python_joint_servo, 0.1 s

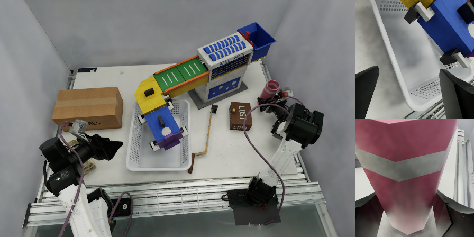R joints -35 126 48 77 -49 -2, 460 -470 66, 97 24 -1, 24 -97 3, 61. L joints 28 34 36 -36 63 1, 203 242 213, 75 -61 -26, -45 -76 48, 83. Camera -141 10 932, 51 -3 -86, -7 -100 -1
right.servo_j([-0.603, 2.196, 0.843, 1.337, -0.850, -0.038])
right.gripper.move(0.061)
left.servo_j([0.487, 0.591, 0.625, -0.631, 1.100, 0.026])
left.gripper.move(0.083)

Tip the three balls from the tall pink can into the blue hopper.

right.servo_j([-0.617, 2.233, 0.818, 1.396, -0.873, -0.013])
right.gripper.move(0.021)
left.gripper.move(0.084)
